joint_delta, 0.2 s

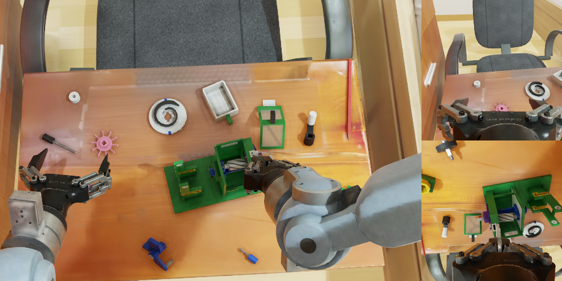R joints 20 52 -103 121 -66 -27 -54, 376 -93 143, 55 15 -82, -6 99 13, 7. L joints 88 -81 -31 -114 -6 30 6, 408 210 131, 79 -13 -60, -15 -99 2, 104. Camera 102 -2 1099, 31 -2 -95, -5 -100 0

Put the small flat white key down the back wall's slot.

R500514493490477510486493
